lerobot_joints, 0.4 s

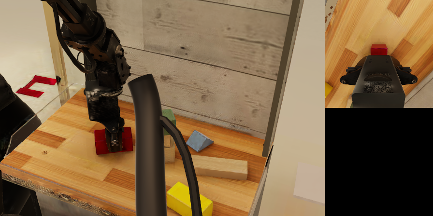R joints 6 20 30 2 41 -117, 294 32 23, 0 0 -100, 86 52 0, 32. Camera -144 -227 453, 75 30 -59, 37 -93 0
{"j1.pos": 6.2, "j2.pos": 20.0, "j3.pos": 29.5, "j4.pos": 1.9, "j5.pos": 40.8, "j6.pos": -116.8, "grip.pos": 61}

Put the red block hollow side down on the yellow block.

{"j1.pos": 3.5, "j2.pos": 7.4, "j3.pos": 26.8, "j4.pos": 0.8, "j5.pos": 55.5, "j6.pos": -112.5, "grip.pos": 38}
